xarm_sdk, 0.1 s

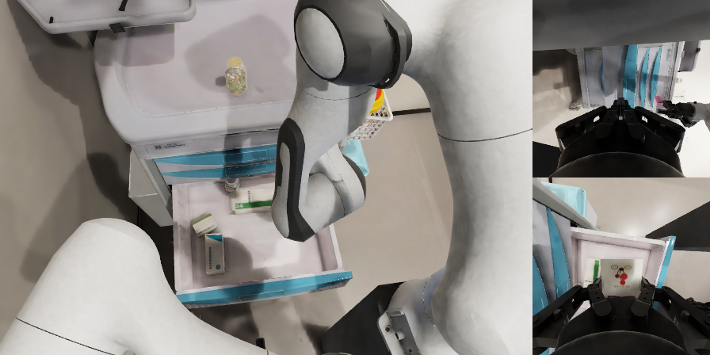R 311 -80 -145, 0 0 -100, -99 -14 0, 65. L 15 60 -301, 98 0 -19, 19 0 98, 1. Camera -70 58 769, 46 -6 -88, -13 -99 0
right.set_servo_cartesian([310.6, -80.1, -145.4, -179.8, 0.0, -82.2])
right.set_gripper_position(653)
left.set_servo_cartesian([15.4, 59.9, -301.5, 101.0, 0.0, 89.9])
left.set_gripper_position(12)

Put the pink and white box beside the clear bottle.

right.set_servo_cartesian([308.6, -93.2, -26.0, -180.4, -0.2, -86.3])
right.set_gripper_position(252)
left.set_servo_cartesian([15.4, 59.9, -301.5, 101.1, 0.0, 89.8])
left.set_gripper_position(0)
